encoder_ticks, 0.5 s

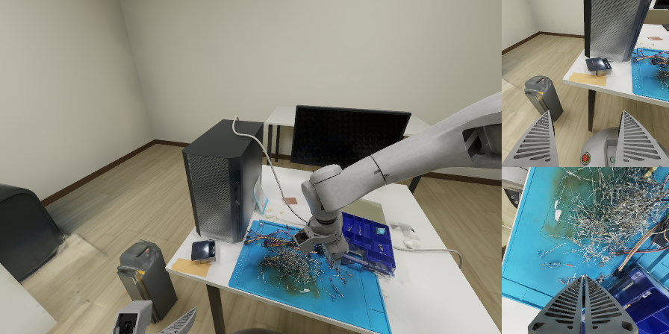R joints 29 -36 -129 -117 23 -65 47, 301 -242 36, 8 -30 -95, 97 24 1, 1. L joints 143 0 1 -158 1 35 1, 147 233 67, 76 2 -65, 2 -100 -1, 119. Base. Camera -115 24 641, 87 0 -50, 0 -100 0
2373,1635,579,712,2305,1307,2585,1,3674,2044,2059,254,2060,2447,2062,119,0,0,2048

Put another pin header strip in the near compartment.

2408,1638,563,698,2343,1309,2576,0,3674,2044,2059,254,2060,2447,2062,119,0,0,2048
